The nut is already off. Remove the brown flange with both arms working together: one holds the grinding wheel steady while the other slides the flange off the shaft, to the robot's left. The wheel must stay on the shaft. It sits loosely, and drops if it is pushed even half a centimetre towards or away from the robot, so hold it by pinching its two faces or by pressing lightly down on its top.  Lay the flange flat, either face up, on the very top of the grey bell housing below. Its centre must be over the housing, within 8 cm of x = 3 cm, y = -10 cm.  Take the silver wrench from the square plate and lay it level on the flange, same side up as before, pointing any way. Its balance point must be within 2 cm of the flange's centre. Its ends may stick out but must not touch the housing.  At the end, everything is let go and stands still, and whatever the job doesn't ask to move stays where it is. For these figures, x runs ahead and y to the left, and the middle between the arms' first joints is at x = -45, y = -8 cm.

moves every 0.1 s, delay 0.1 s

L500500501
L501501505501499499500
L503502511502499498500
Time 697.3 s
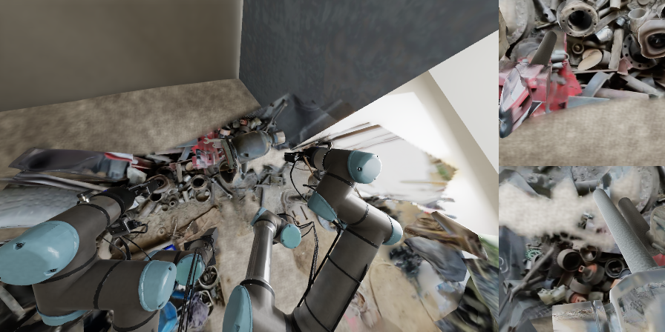C573 R567641308488588545403498477087 L417637272488587548403500475087

L506504520503498497500
L509506528505497495500
L511508536506496494500
L514510544508495492500
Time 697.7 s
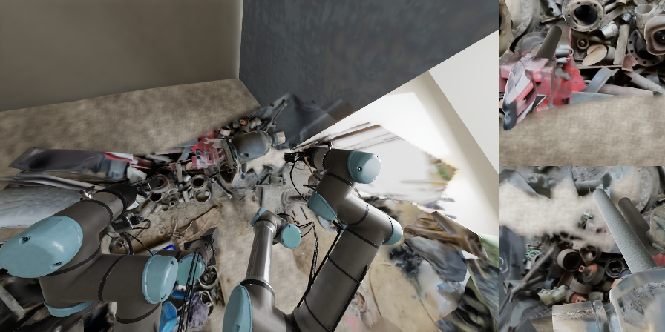C573 R567641308488588545403498477087 L419638277489586550404504473087

L516512551509494490500
L518514556510494489500
L521516560511493487500
L523519563512493486500
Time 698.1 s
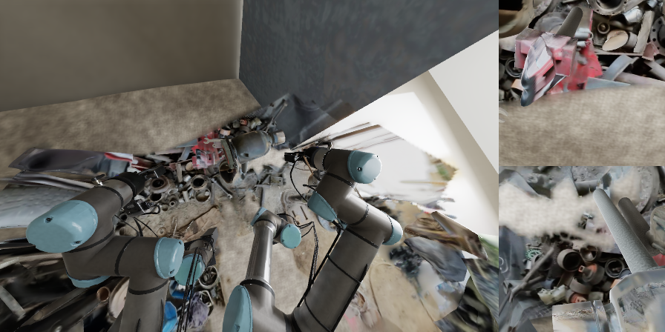C573 R567641308488588545403498477087 L423641289494582556406514469087

L525521566513493485500
L526523567514493483500
L528525566514493482500
L529527565514493481500
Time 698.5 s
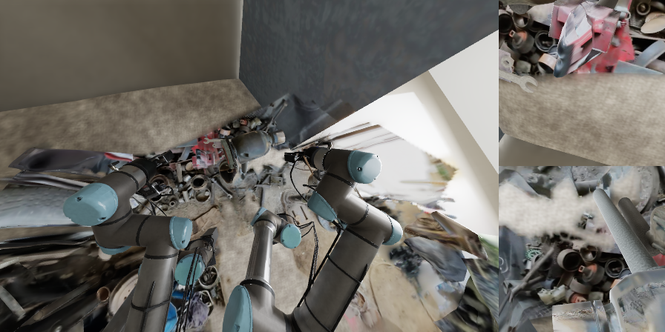C573 R567641308488588545403498477087 L429646305500576565411530466087

L530528562514493480500
L531529559515494479500
L532531554515494478500
L532531549515495477500
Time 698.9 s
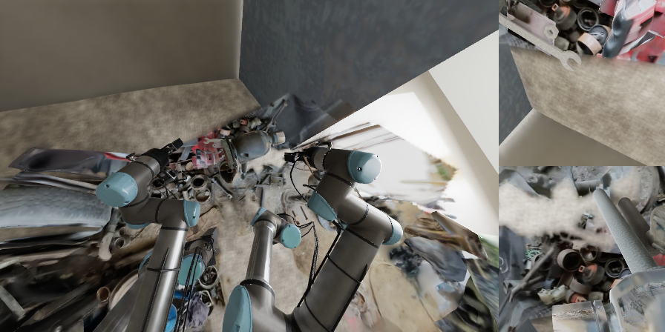C573 R567641308488588545403498477087 L436652320509567574420549465087

L532532543514495476500
L532532537514496476500
L532532530513497475500
L531532523513498475500
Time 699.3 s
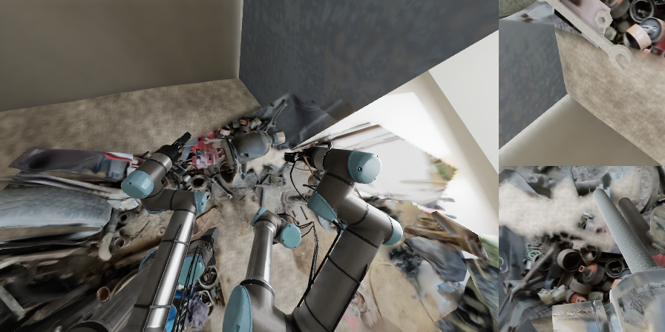C573 R567641308488588545403498477087 L443659329517556581431565469087

L531531516513499475500
L530530509512500476500
L529528502512501476500
L528527495511502477500
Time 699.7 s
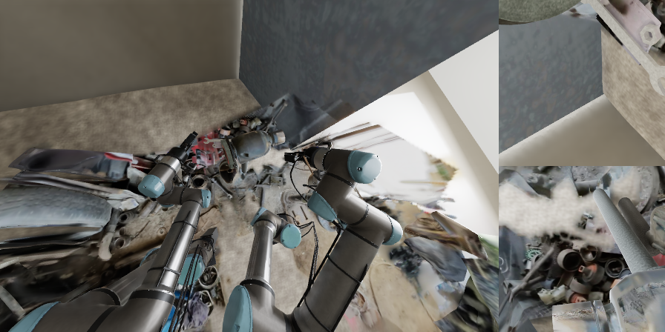C573 R567641308488588545403498477087 L450666334526543587447581476087

L526525490511503477500
L525523484510503478500
L523521480509504478500
L522519476508504479500
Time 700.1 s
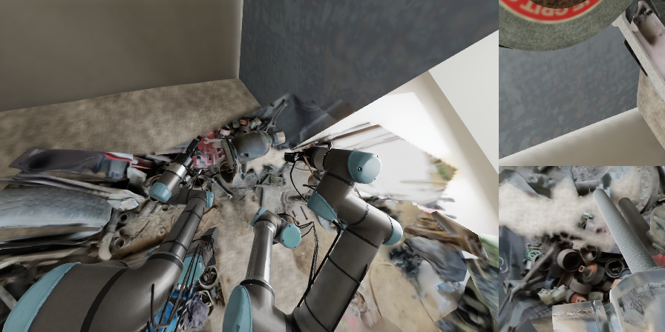C573 R567641308488588545403498477087 L457673332535527589465593485087

L520517473508505480500
L518515470507505482500
L517513469507505483500
L515511468506505484500
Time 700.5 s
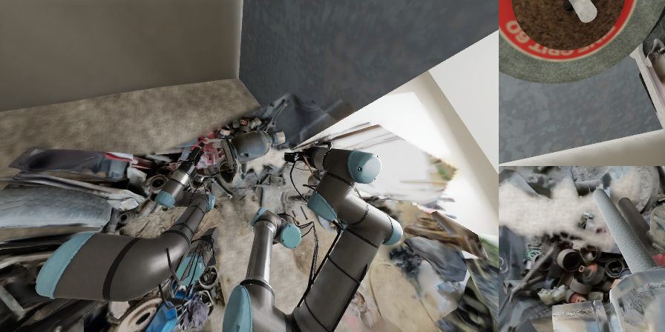C573 R567641308488588545403498477087 L462676326541517589479597492087

L514509469505505486500
L512508470504505487500
L511506472504505489500
L509505475503504490500
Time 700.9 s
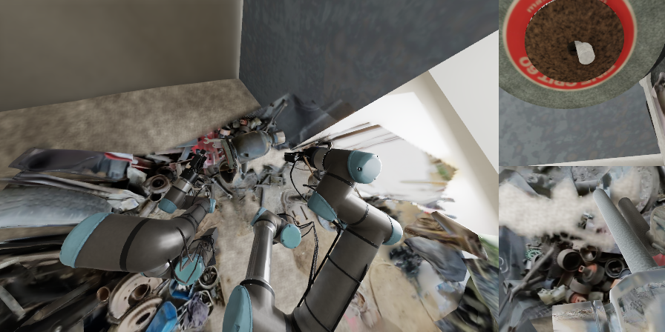C573 R567641308488588545403498477087 L465679319546507588491600497087

L507504479503504492500
L506503483502503494500
L504503488502502496500
L503502492501501497500
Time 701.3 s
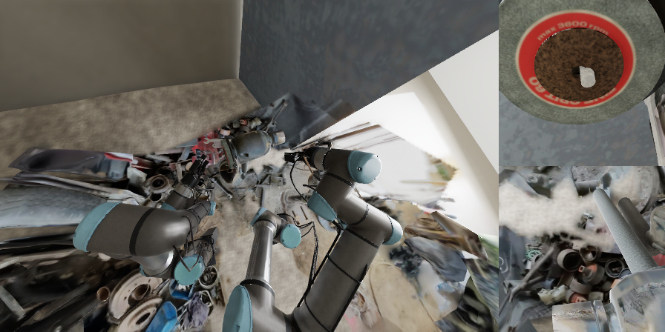C573 R567641308488588545403498477087 L467679313550501587499600500087

L502501495
L501501497
hold
hold
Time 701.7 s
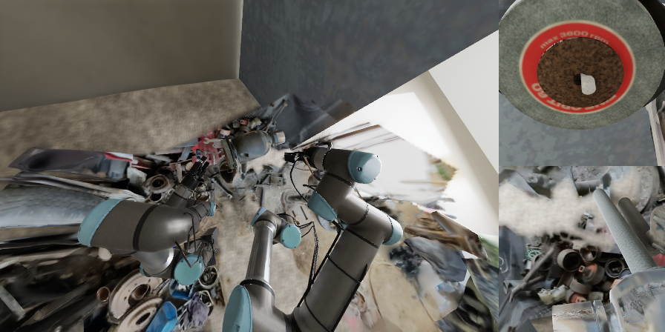C573 R567641308488588545403498477087 L467680312550500586500600500087

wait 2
R498500501
R491498503497499501500
R481497507493498502500
R469495512489498502500
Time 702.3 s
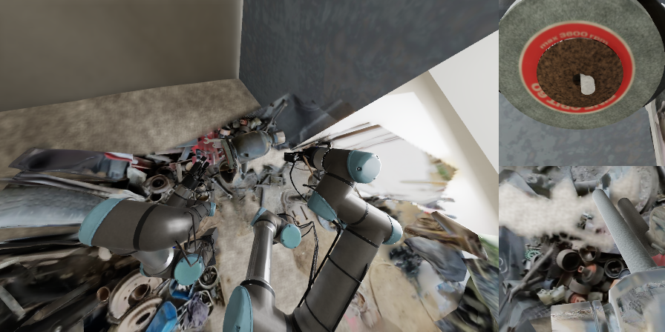C573 R567641308487589544403498476087 L467680312550500587500600500087

R454495517485497501500
R439496521482496500500
R424498524479495497500
R409502525478495494500
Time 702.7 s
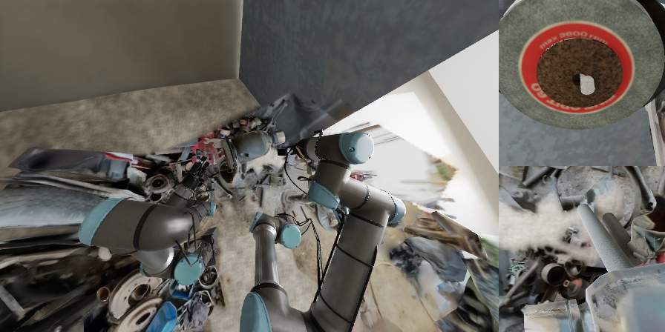C573 R557639312485593534404494474087 L467680312550500587500600500087

R395506523478494491500
R384511518480494488500
R376515512483494485500
R373518503487493483500
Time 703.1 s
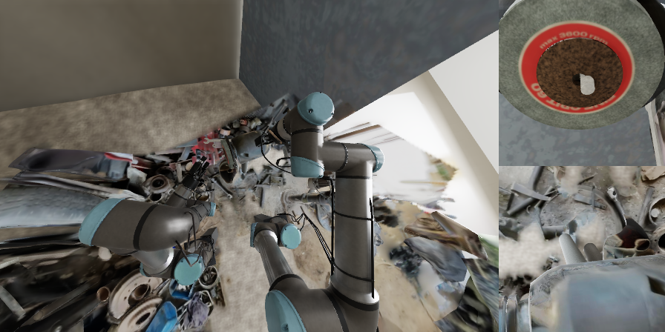C573 R530641318491599513405495470087 L467680312550500587500600500087

R376521496490493483500
R386521489493494484500
R403519486496495486500
R427515487498496489500
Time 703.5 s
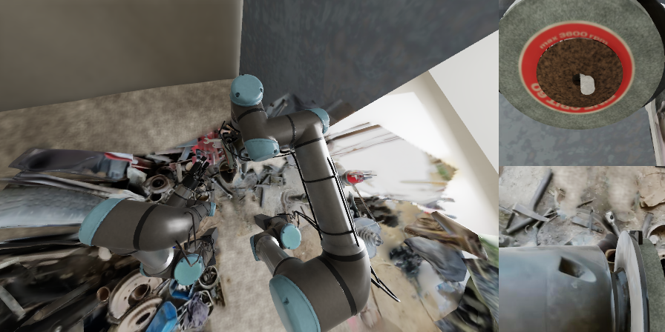C573 R504645318502600505406504466087 L467680312550500587500600500087

R452511490499497493500
R472507494500498496500
R486504497
R493502498
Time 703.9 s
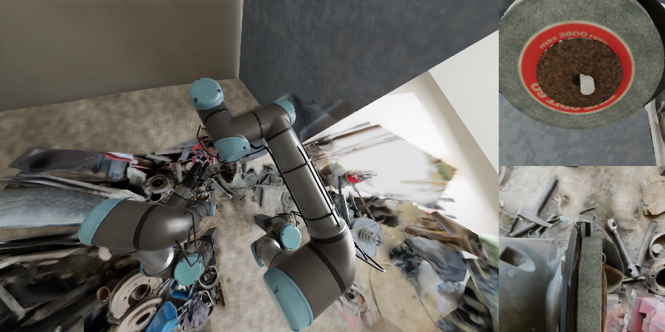C573 R490648316509599504408510463087 L467680312550500587500600500087

R497501499
hold
hold
hold
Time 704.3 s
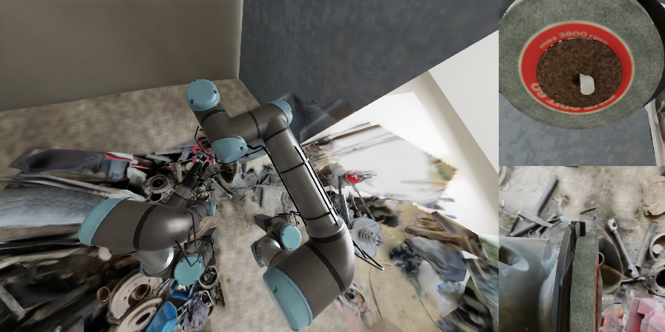C573 R489648315510599504408511463087 L467680312550500587500600500087

hold
R500500501500501500460 L504499502
R500500501500501500460 L508499503
R500501501500501500460 L511498504
L514497505
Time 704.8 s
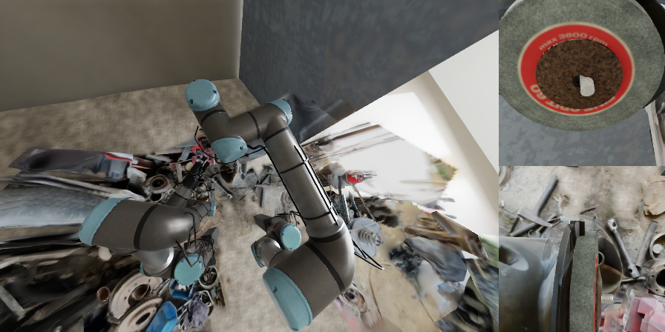C573 R489648316510599504408511463082 L468680312550500586500600500087

R500501500499500500460 L515497506
R500501500499500500460 L515497506
R500501500499500500460 L515497506
R500501500500500500460 L515497506500499500500
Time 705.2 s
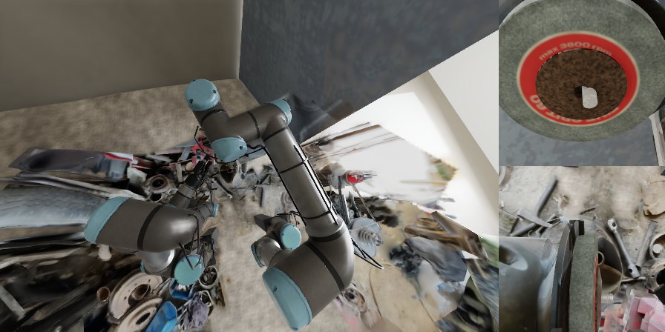C573 R489648316510599504408511463041 L472679314550500586500600500087

R501501500500500500460 L516497506
R501501500500500500472 L516497506
R501504500500500500486 L516497505
R501506500500500500492 L515497505
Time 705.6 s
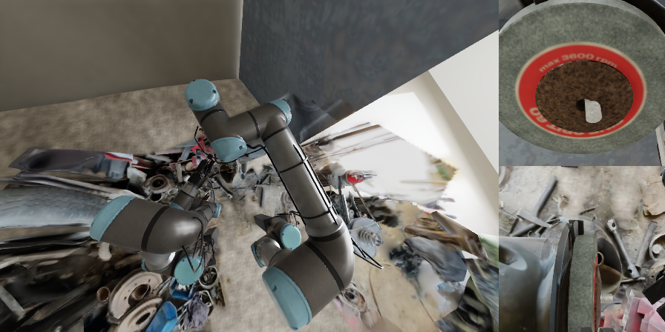C573 R489649316510599504408510463003 L475679315550500587500600500087

R501505500 L512497504
R501506500 L511498504500499500500
R501506500 L510498504
R501505500 L510498504
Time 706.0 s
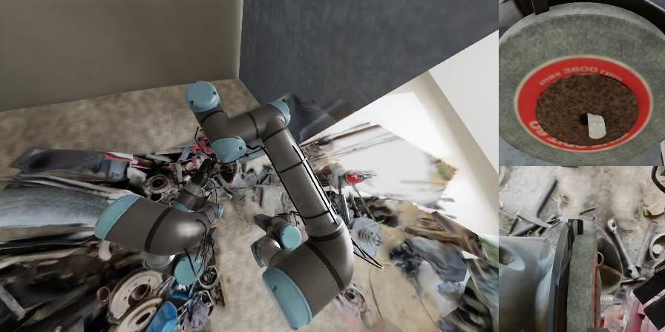C573 R489650316510599504408511463000 L478678316549500587500600500087

R501505500 L510498504
R501505499 L509498504
R501505499 L509498503
R501505499 L508498503
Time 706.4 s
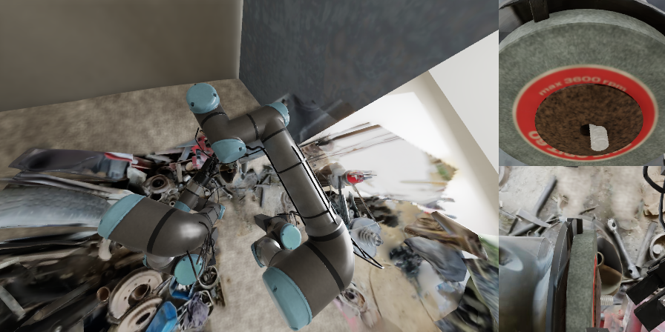C573 R489652316510599504408511463000 L481678317549500587500600500087

R501504500 L507498503
R501504500 L506498503500499500500
R501503500 L506498503
R501503500 L505498502
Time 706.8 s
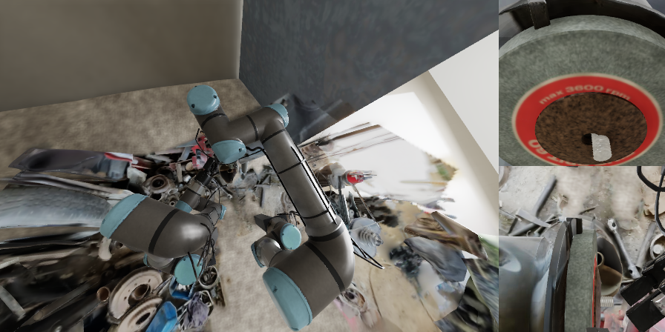C573 R489653316510599504408511463000 L482678317549500587500600500087

R501502499 L505499502
R501502499 L505499502
R501502499 L504499502
R501502500 L504499502
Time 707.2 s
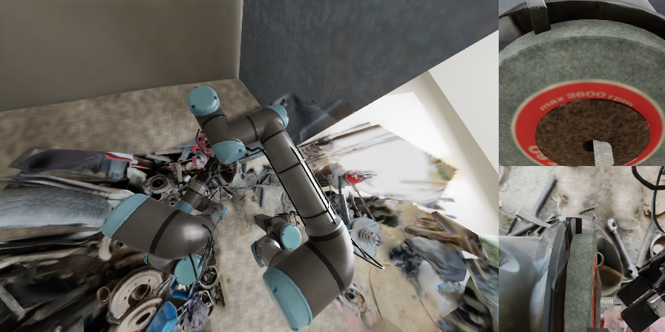C573 R489654316510599504408511463000 L484677318548500588500600499087

L504499501
R501502500 L504499501
R501502500 L504499501
R501502499 L504499502
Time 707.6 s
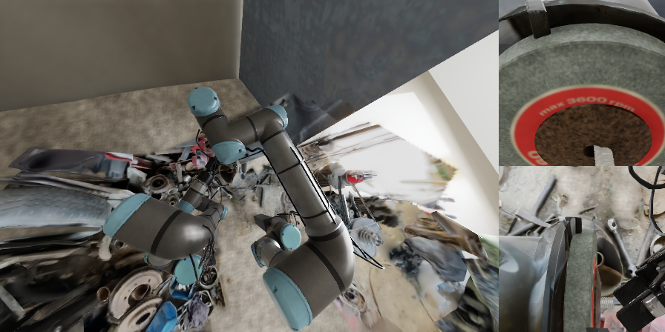C573 R489654316510599504408511463000 L484677318548500588500600499087

R501502499 L504499502
R501502499 L504498502
L504498502
L503499501
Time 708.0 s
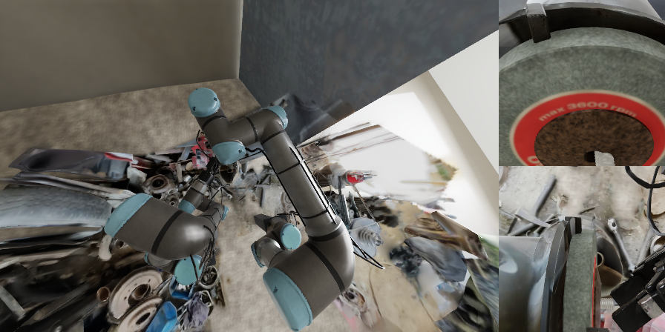C573 R489655316510599504408511463000 L486677318548500588500600499087

L502499501
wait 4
R501501501
R500502501
R500503501
R500504500
R500504500
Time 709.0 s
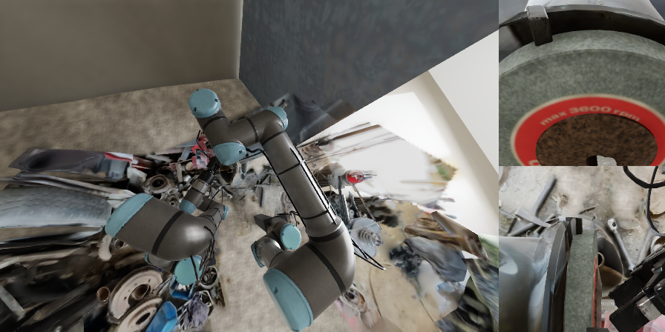C573 R489655316510599504408510463000 L486677318548500588500600500087

R500504500
R500504500
R500504500
R500504500
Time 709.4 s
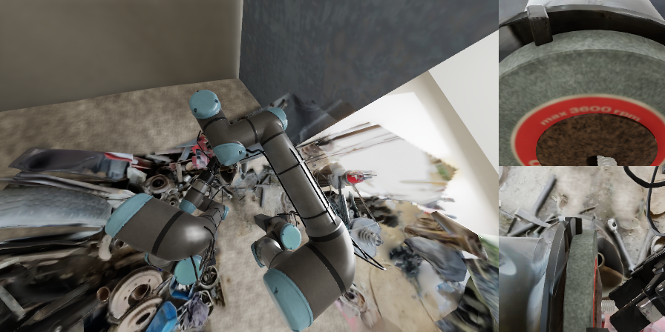C573 R489656316510599504408510463000 L486677318548500588500600500087

R500504500
R500504500
R500504500
R500504501
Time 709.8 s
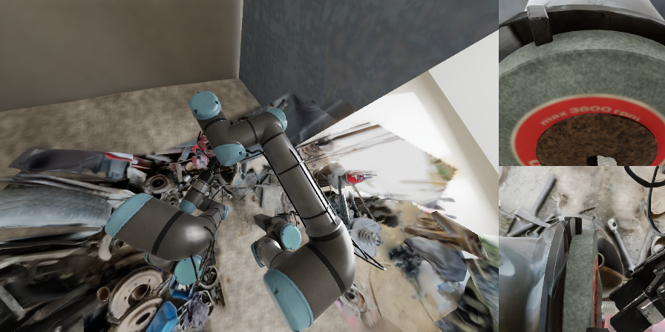C573 R489657316510599504408510463000 L486677318548500588500600500087

R500504501
R500505500
R500500500
hold
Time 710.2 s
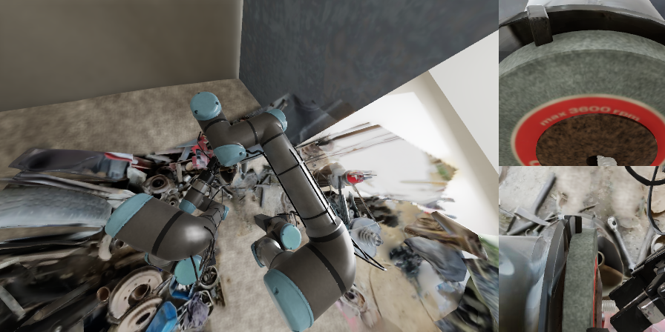C573 R489657316509599504407510463000 L486677318548500588500600500087

R500499500
R500498500
R499498501
hold
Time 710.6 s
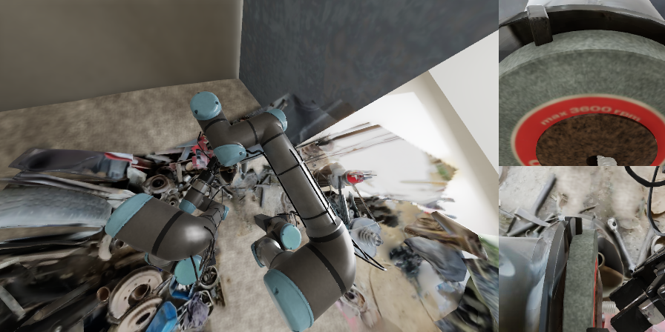C573 R489657316510599504408510463000 L486677318548500588500600500087

hold
hold
hold
hold
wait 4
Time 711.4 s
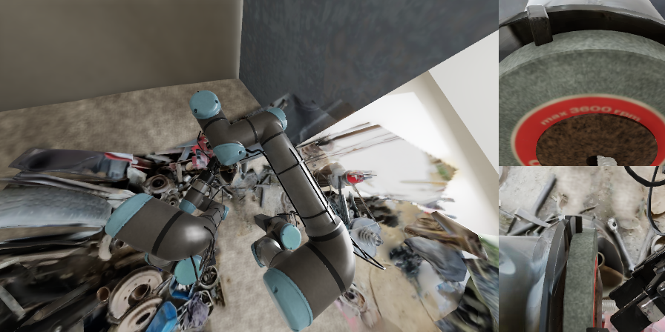C573 R489657316510599504408511463000 L486677318548500588500600500087

hold
R500501499
R500502499
R500503500
R500503500
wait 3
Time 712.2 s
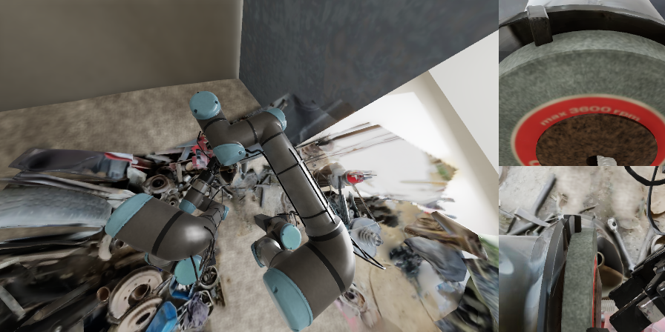C573 R489657316510599504408510463000 L486677318548500588500600500087

hold
L501500500
L502500501
L502500501
L503500502
L503500502
L504500502
L504500502
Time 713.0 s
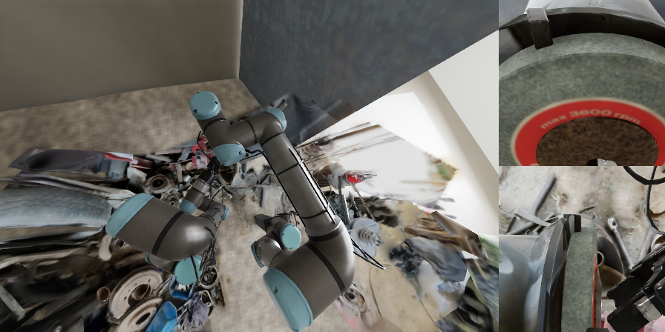C573 R489657316510599504408510463000 L487677319548500588500600500087

L504500502
L504500502
L504500502
L504500503
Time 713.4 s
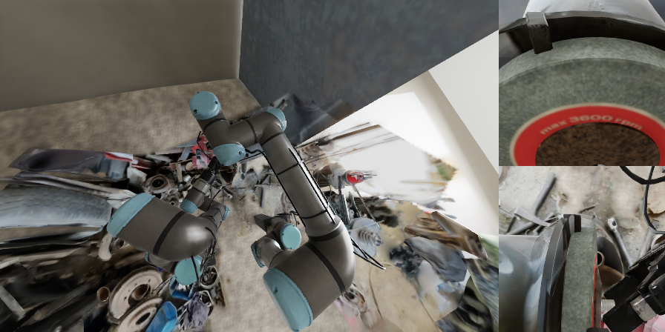C573 R489657316510599504408510463000 L488677319548500588500600500087

L504500503
L504500503
L504501502
L504501502
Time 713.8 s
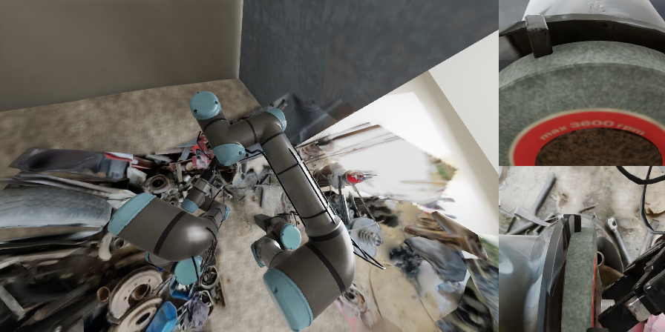C573 R489657316510599504408510463000 L489677319548500588500600500087

L503501502
L503501502
L504501502
L504501503
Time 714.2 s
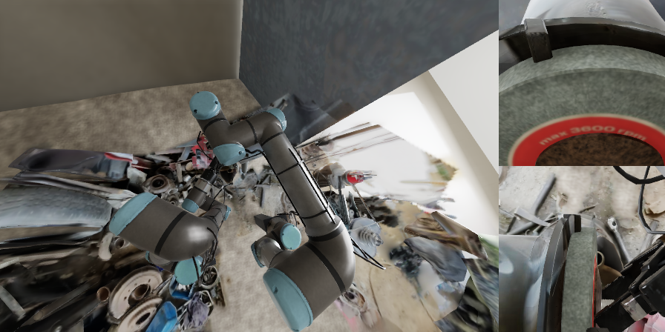C573 R489657316510599504408510463000 L489677319548500588500600500087

L504501503
L504501503
L504501502
L500500500
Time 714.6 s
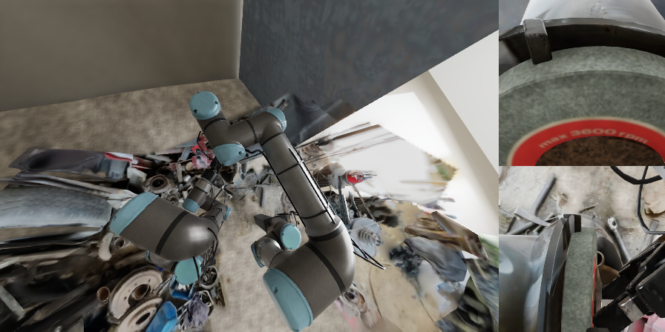C573 R489657316510599504408510463000 L490677320548500588500600500087

L500500500
L499500499
L498500499
L498500499
L498500499
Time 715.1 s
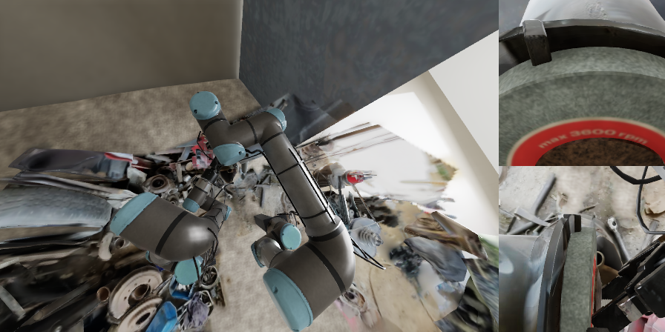C573 R489657316510599504408510463000 L490677320548500588500600500087

L498500499
L498500500500500500491
L498499500500500500491
L499499500500500500487
